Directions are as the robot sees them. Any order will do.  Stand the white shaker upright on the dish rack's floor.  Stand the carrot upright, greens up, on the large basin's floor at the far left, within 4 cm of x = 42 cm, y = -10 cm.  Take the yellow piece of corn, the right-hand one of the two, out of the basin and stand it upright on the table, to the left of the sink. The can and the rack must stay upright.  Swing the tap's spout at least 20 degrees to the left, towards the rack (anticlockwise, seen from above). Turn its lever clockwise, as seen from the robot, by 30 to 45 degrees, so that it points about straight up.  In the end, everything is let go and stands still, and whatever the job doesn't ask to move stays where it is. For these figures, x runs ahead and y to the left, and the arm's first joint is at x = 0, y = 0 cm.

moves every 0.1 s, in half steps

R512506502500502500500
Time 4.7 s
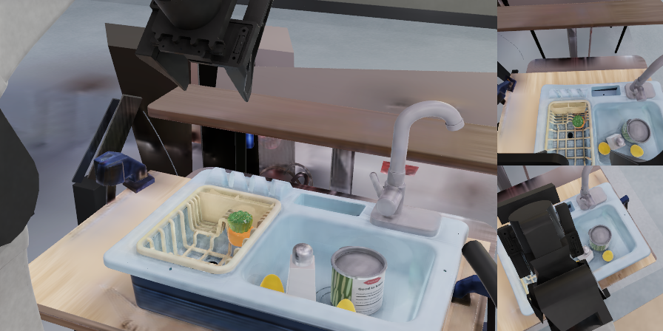C526 R492557413532570564589501455074

R522512504502504498500
R554530507505512497500
R582552510505518495500
R611574515505524495500
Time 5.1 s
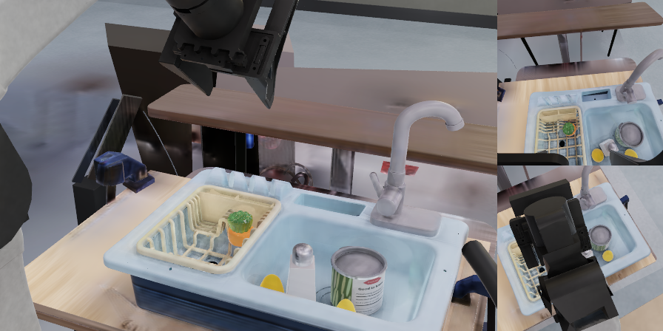C526 R500561413538567564585501448074

R626582523508524491500
R635580531510526489500
R640582536512524488500
R639586544510522489500
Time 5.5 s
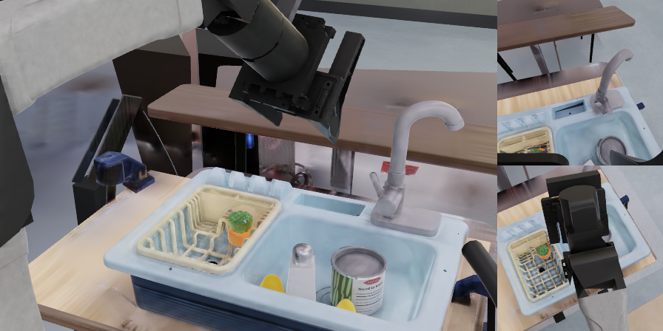C526 R520571415551561561576501435074

R637596543510522491500
R616592544505518493500
R600588543505514495500
R582580540503510496500
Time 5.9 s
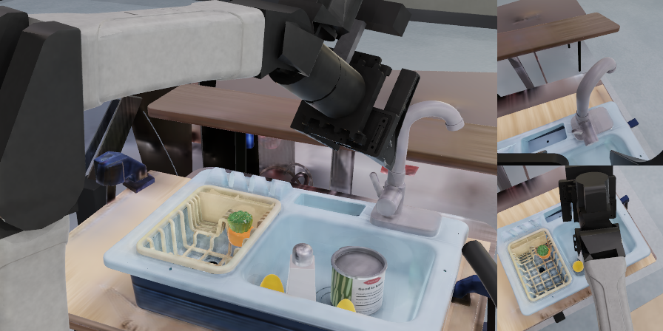C526 R537581421558556559571501430074

R573580539500508498500
R554574527498506502500
R539566519495504503500
R525548508495504503500
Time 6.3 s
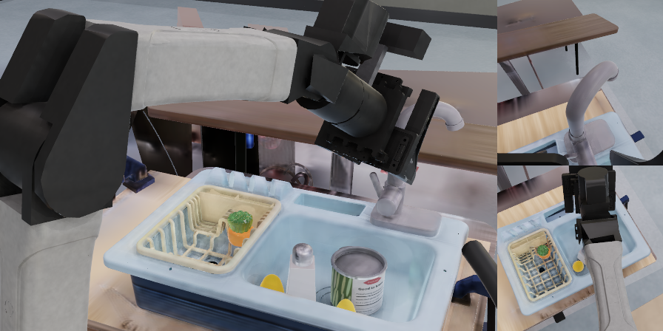C526 R544588426559555559570501429074

R518534503
R514532500
R512534498495504503500
R511536498495504505500
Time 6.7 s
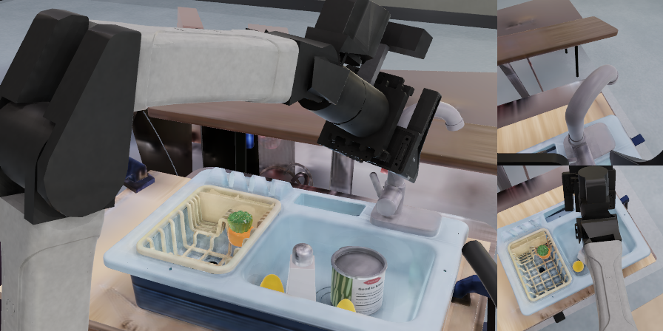C526 R544587427560554559570501428074

R511536498495504505500
R509536495493504505500
R505528495495502505500
R501516496
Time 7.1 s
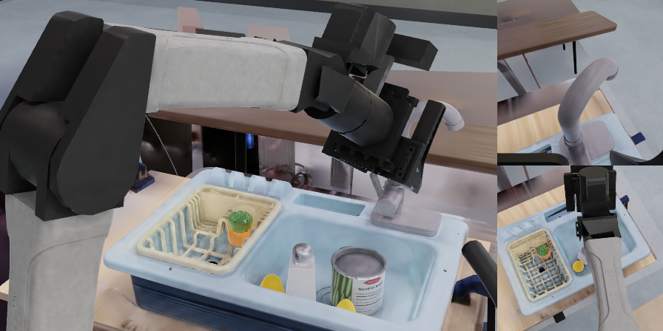C526 R546591426560556557569501428074

R498506498
R496506499
R496506499
R496506499
R496506499
R496506499
R496504499
R496504499
R496504499
R496504499
R496502499
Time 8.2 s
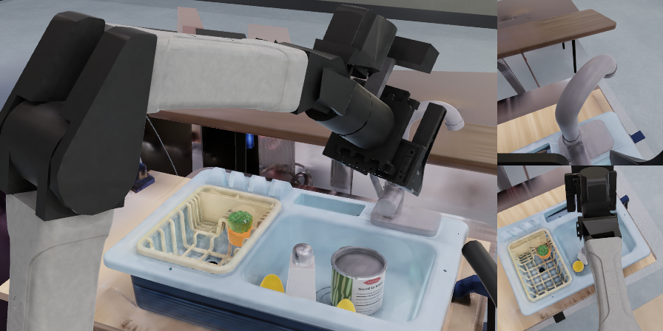C526 R546592426560556557569501427074

hold
hold
hold
R498500500500500500460
R498500500500500500460
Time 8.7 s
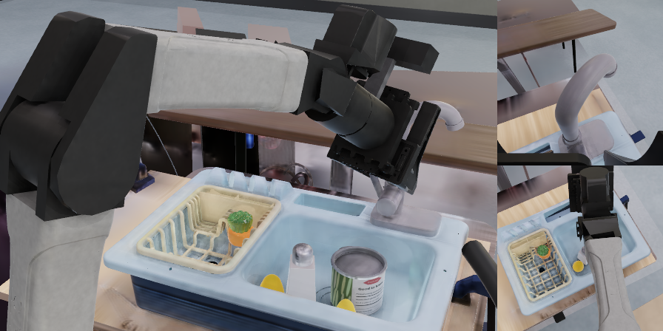C526 R546592427559556558569502428049

R498500500500500500461
R503502492496502499482
R504502490
R504502490
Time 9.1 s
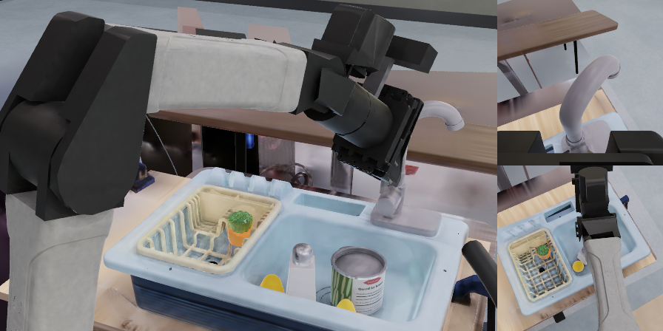C526 R545592427559556558569502427020

R501502492
R501500494
hold
hold
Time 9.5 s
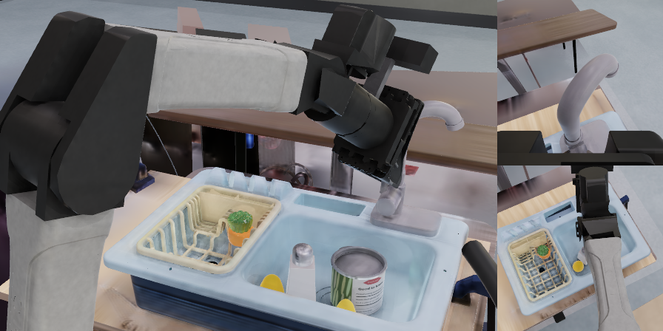C526 R546592426560556557569501427019

R497486495500500500540
R493472495500500500540
R496438501510498491540
R503402509519496481520
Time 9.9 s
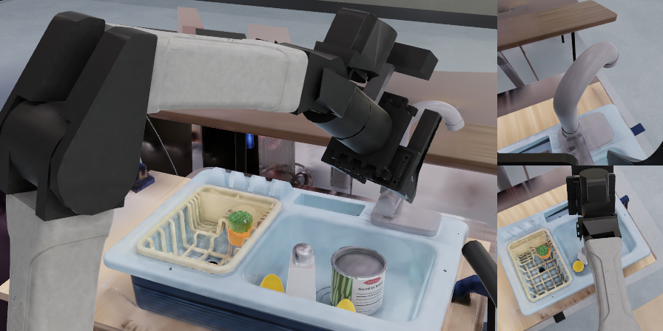C526 R545594425558560555569501427071

R520368524532496469506
R534344536541494460500
R553354560539494462500
R564372576536494467500
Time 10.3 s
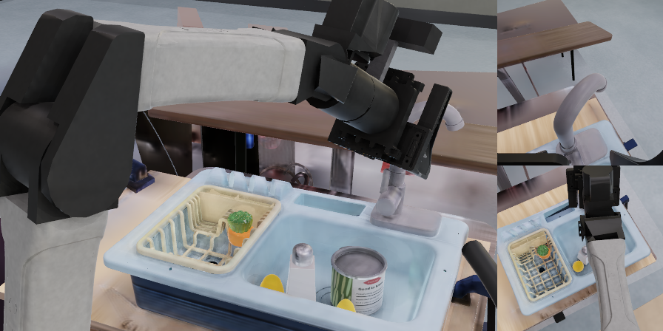C526 R549583427564549559568500427074

R560400587529494474500
R554444590519494483500
R526478586512494492500
R504484584509494493500
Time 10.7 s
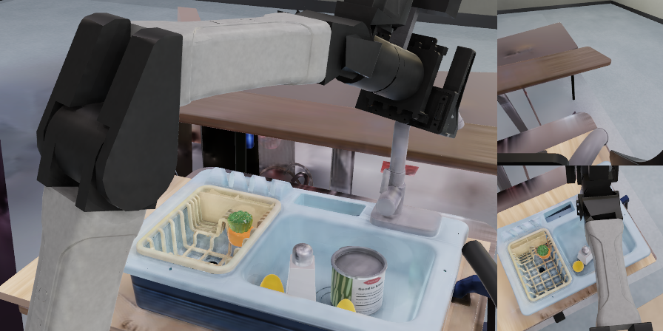C526 R558577436566541562569500427074

R485476575509494493500
R479470567511496494500
R486470548511498496500
R495474532509500497500
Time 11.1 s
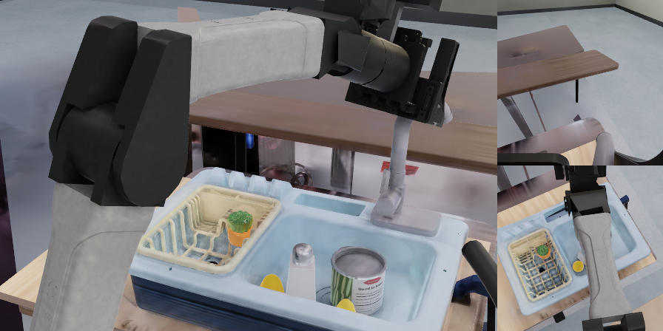C526 R555576443566539564570498429074

R498478524508500499500
R496482522508500499500
R494484521508498499500
R494486521508498499500
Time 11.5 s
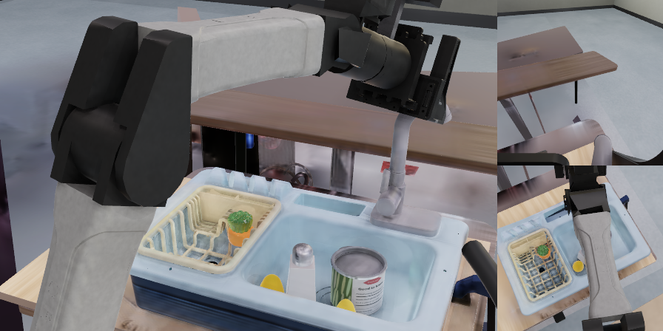C526 R556575444566539564570499428074

R494486521508498499500
R495488519508498499500
R498490514506498499500
R501490508
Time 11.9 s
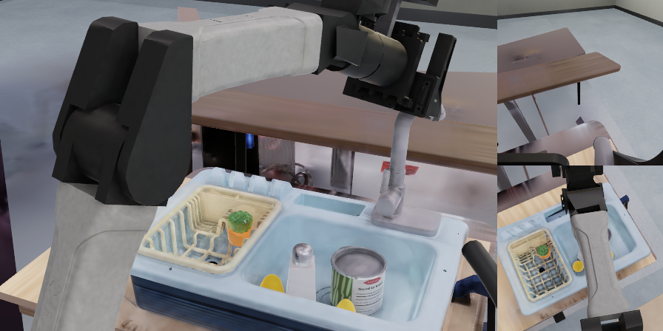C526 R555574445566538565570501429074

R503490505
R503492505
R504492503
R502492502
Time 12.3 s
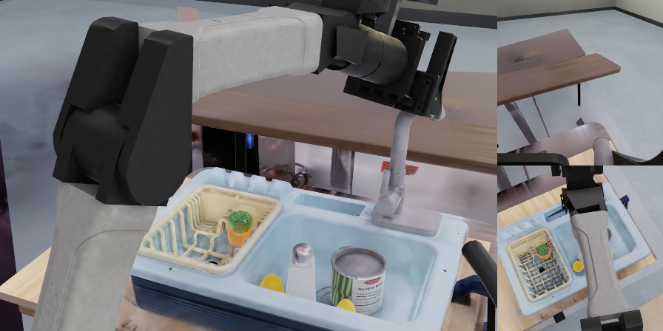C526 R555574446566538565570501428074

R502496502
hold
hold
hold
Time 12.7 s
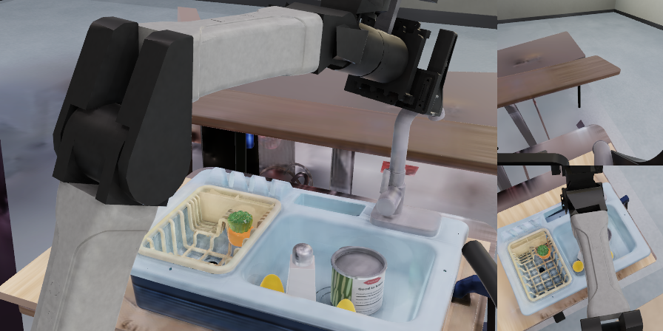C526 R555573446566536565570501428074

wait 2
R494502485
R488502474
R469508444493500507500
R445506414488500512500
R415496388482508525500
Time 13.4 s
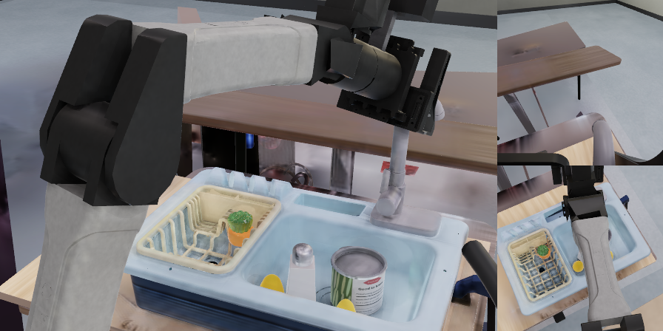C526 R553579443565541564570501429074

R394496369475516538500
R388518368479536553475
R384556367479554565475
R388594370475570575488
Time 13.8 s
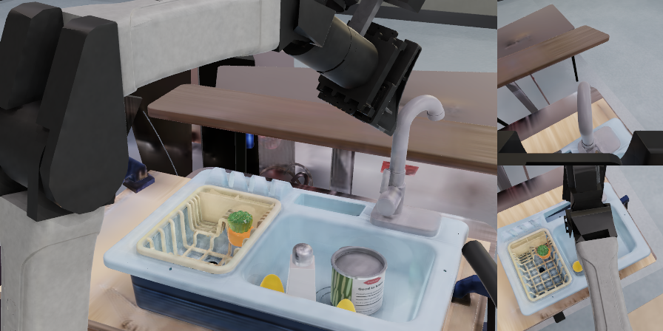C526 R539575427564556553557512419046

R385614375475576579509
R391614378473578577500
R397606379473578575500
R409588391477570563500
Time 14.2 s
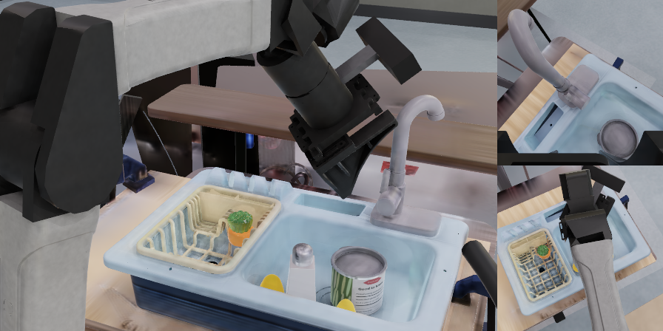C526 R526589415553580528521520404048

R419580405479562555500
R434566420479546543500
R448548435482534534500
R464534449484522524500
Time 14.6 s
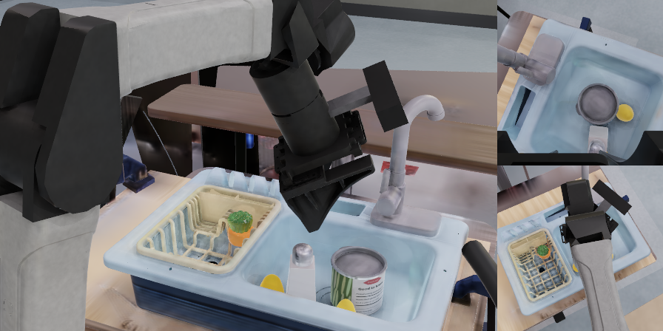C526 R518595409543589515498518402048

R473528457485514518500
R478526460487510514500
R480524462488506512500
R482524464488506512500
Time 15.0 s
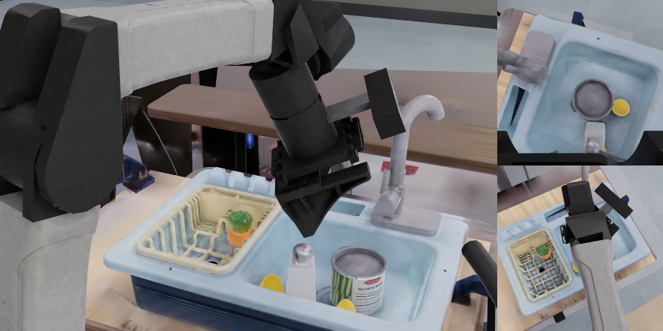C526 R517596408541590513494517402048

R481520466488504510500
R485514471490504509500
R487508480493502505500
R494500489
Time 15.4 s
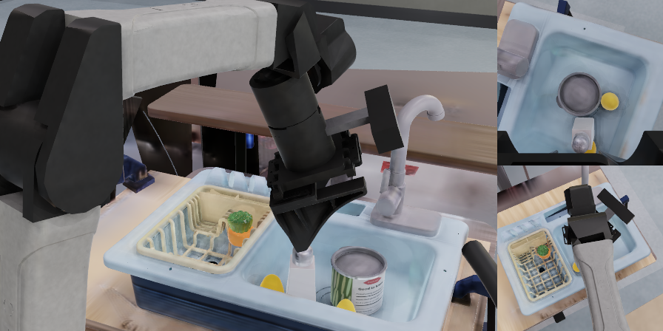C526 R515599404537593508492511401048

R497496495
R500494498
R502494500
R502492500
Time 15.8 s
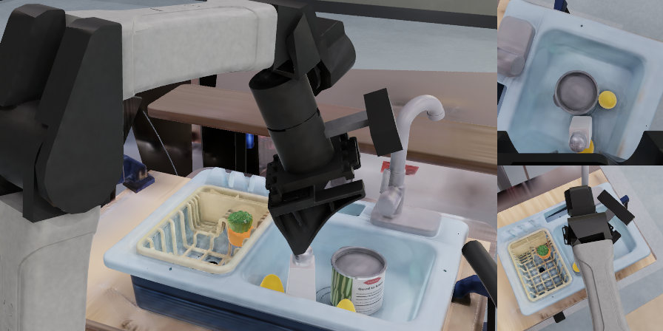C526 R515600404536593507492510401048

R502492500
R502492500
R502492500
R502492502
R504496503
R504498503
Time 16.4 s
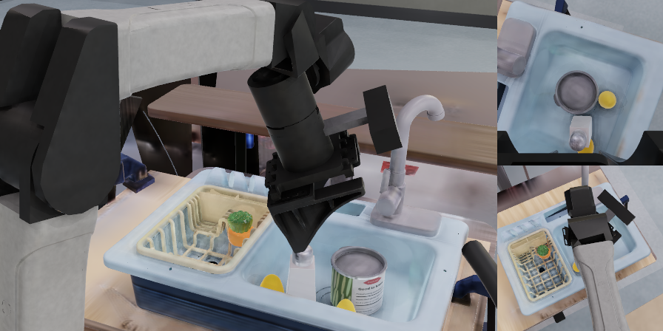C526 R515599403537593507492511401048

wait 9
R501510504498500502500
R503522505495500505500
R503546507490500511500
R505570509483500515500
R505582509481500517500
R503578507481500515500
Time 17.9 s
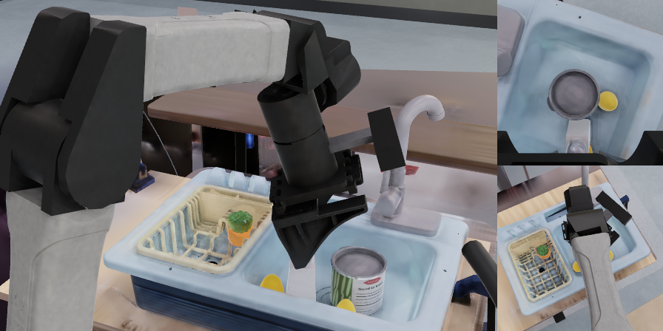C526 R515606404532595501491504400048

R501556504488500512500
R501544504490500509500
R501536504493500507500
R501532504493500507500
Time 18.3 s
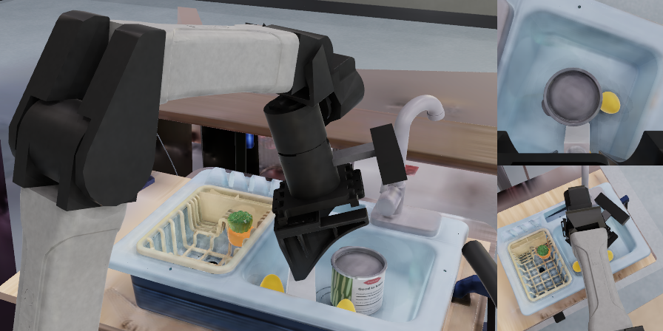C526 R515609404530595498491501400048

R501528504495500505500
R501526504495500505500
R499524504495500505500
R499524504495500505500
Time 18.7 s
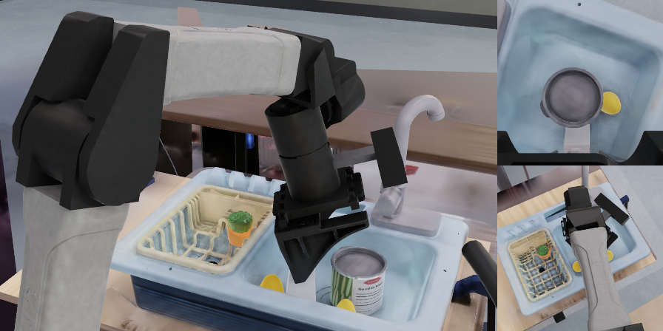C526 R515611404529596497491500400048

R501520504
R501510504
hold
R501496504
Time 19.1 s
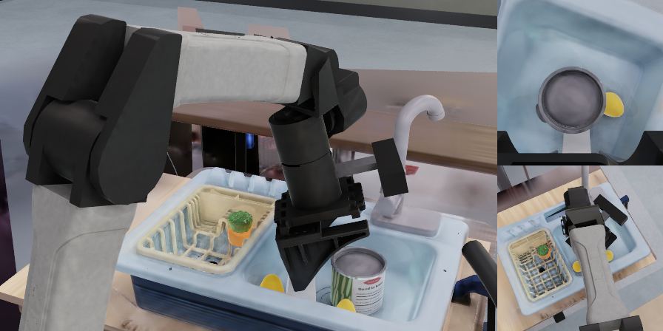C526 R515613404527596495491497400048

R501496504
R502496502
R501496504
R501496504
R501496504
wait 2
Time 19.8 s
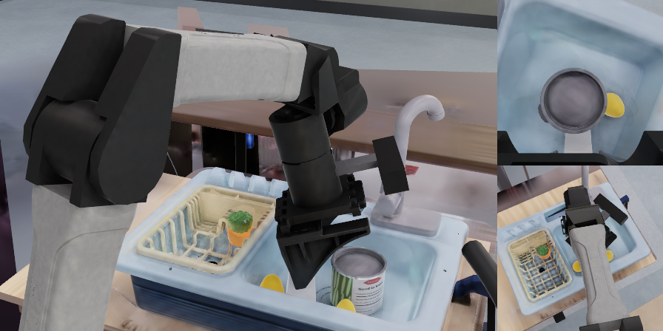C526 R516613404528596496491498400048

hold
R498500500500500500460
R498500500500500500460
R498500500500500500466
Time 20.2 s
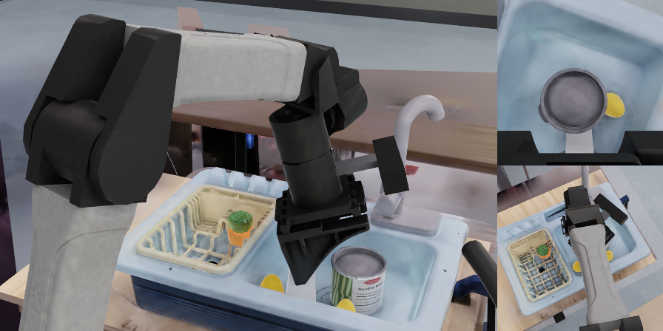C526 R516613404528596496491498400028

R500500500500500500473
R500500498500500500474
R498500498500500500474
R498486500505498497490
R498474498507498495490
R497442495514500488490
R495412495521498481490
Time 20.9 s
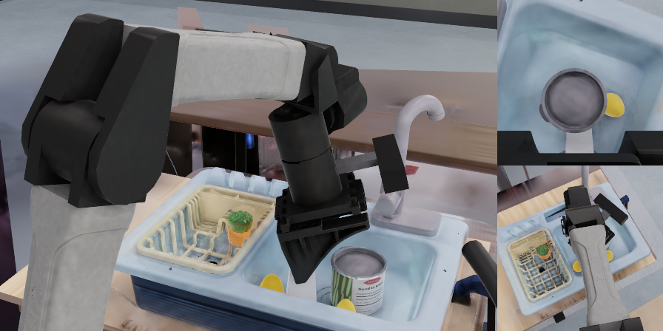C526 R516611404529596497491500400028

R491380490531498475490
R488364486533500471490
R490404486524500480490
R491450490512498490490
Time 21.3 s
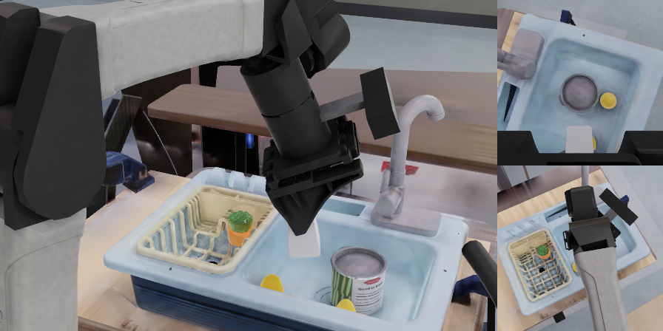C526 R515594403541590512492516402028

R497486495
R498496498
R498496498
R498496498
R498496498
R498496498
R498496498
R498496498
R498496498
R498496498
R498496498
R494496501500492498490
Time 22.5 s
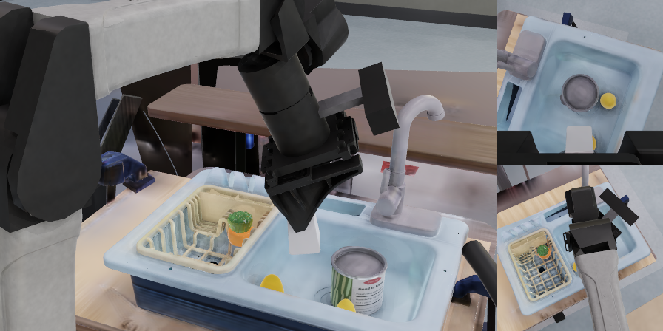C526 R515593403541590512493516402028

R489496502501486496490
R479494507499464492490
R468494511498446489490
R454498519494424487490
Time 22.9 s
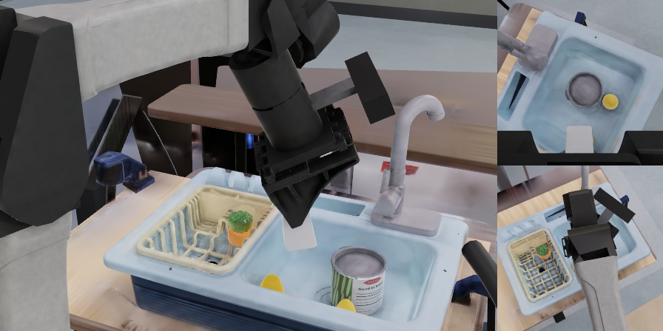C526 R512591403542589518510515402028

R449502526492412485490
R449506528491404482490
R449506526491402482490
R449506526491400482490
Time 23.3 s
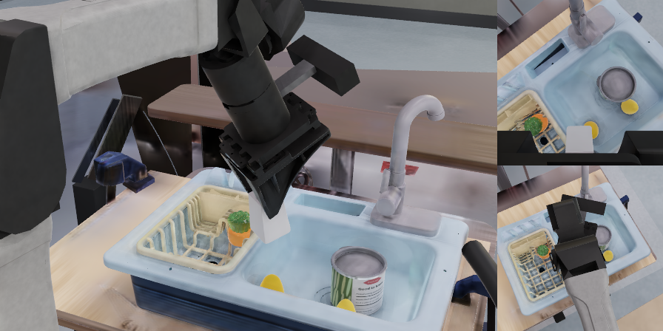C526 R505590407538587531548510413028

R449508526491398482490
R449512526489398482490
R447516526489398484490
R447520526486398486490
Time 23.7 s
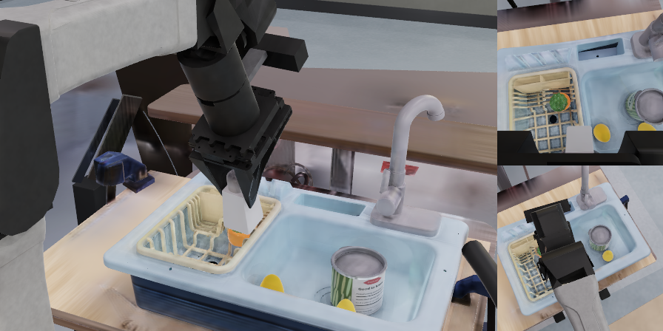C526 R497590411524587544587500452028

R447526524486398486490
R449534524482400487490
R450544522480404488490
R457560517474416496490
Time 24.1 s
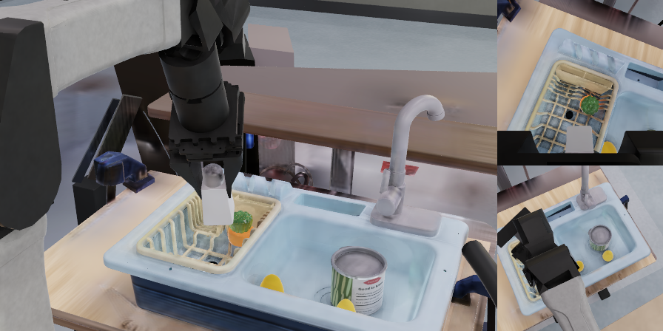C526 R490592416509587548600491498028

R463570512470428499490
R477580506467452505490
R483584503466470509490
R490574498472484510490
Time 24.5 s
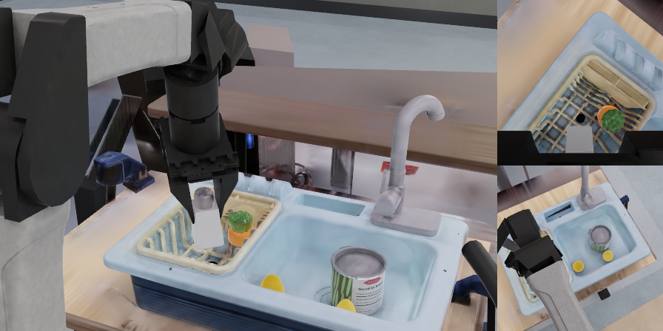C526 R487602419498593537597493522028

R493562495476492510490
R491546492480494509490
R491542490483496507490
R491532490485498508490
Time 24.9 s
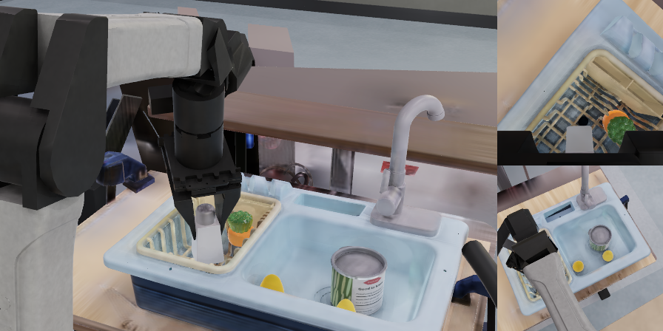C526 R487607420495595532597497525028

R491526490487498506490
R491522490487500506490
R491520490489500504490
R491520490489500504490
R491520490489500504490
